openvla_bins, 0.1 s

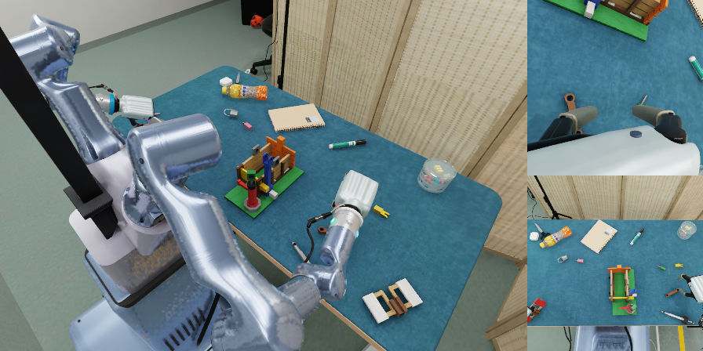R 201 47 795, -16 16 97, 47 -85 22, 38, tips -6 67 134, -4 127 142, -12 86 85, -30 85 81, -49 91 78. L -438 -187 1148, 1 49 87, 97 -20 10, 34, tips -8 67 135, -6 124 142, 5 86 86, 23 87 81, 41 93 79. Camera 780, 0 -68 -73

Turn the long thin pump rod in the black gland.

128 128 128 128 128 128 100 128 128 128 128 128 128 128 128 128 128 128 128 128 128 128 126 125 132 126 125 126 83 128 128 128 128 128 128 128 128 128 128 128 128 128 128 128
